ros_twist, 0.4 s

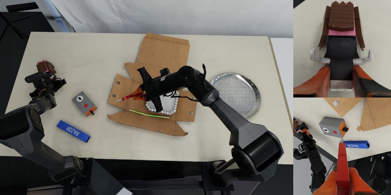R 260 43 242, 0 75 -67, -78 -41 -47, 12. L 396 487 57, 71 37 -60, 46 -89 0, 28. Camera -5 -2 885, 37 1 -93, 2 -100 0

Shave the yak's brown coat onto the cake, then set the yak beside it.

right_twist: {linear: {x: 0.000, y: 0.000, z: 0.000}, angular: {x: 0.00, y: 0.00, z: 0.00}}
right_gripper: {position: 0.000}
left_twist: {linear: {x: -0.005, y: -0.004, z: 0.072}, angular: {x: 0.00, y: 0.01, z: 0.00}}
left_gripper: {position: 0.000}
